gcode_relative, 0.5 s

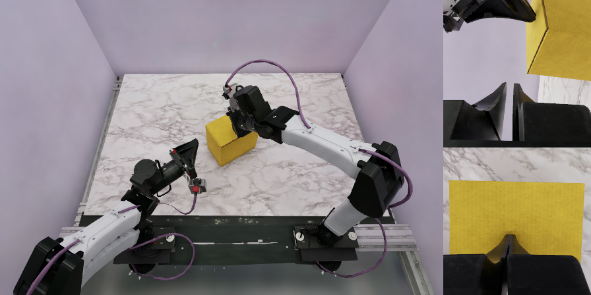R 339 -3 184, 60 40 -69, 55 -84 -1, 0. L 258 125 204, 61 -80 0, -13 -9 -99, 9. Camera -107 49 848, 48 -1 -88, -1 -100 0

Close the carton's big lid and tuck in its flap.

T1 G91 G1 X0.2 Y0.3 Z0.2 A0.0 B-0.3 C0.0 S0.0
T2 G91 G1 X0.6 Y0.0 Z0.1 A0.0 B0.0 C0.0 S8.7
